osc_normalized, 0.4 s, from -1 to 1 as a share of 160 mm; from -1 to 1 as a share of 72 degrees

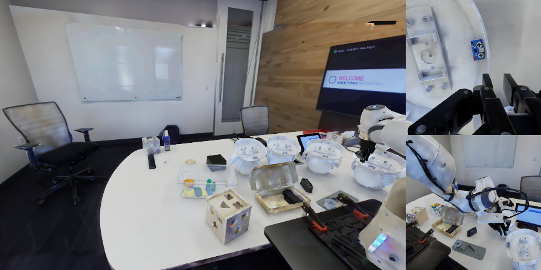R 384 -542 210, 5 -38 -92, 0 93 -38, 21. Camera -150 634 655, 89 -29 -35, -29 -96 3

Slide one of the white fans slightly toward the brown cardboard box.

[0.003, -0.016, -0.013, -0.004, -0.008, -0.007, 0.54]
